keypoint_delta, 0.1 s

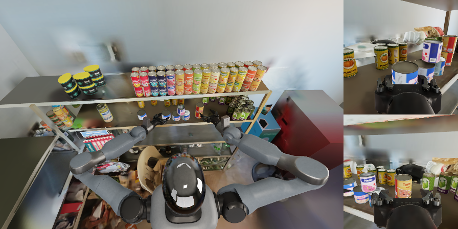R 219 802 741, -37 25 89, 92 0 39, 82. L -74 880 783, 58 27 77, 80 0 -60, 66. Camera 923, -2 74 67, 100 3 0

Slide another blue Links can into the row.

R500500500496500499504500502 L500501500490498509509498494
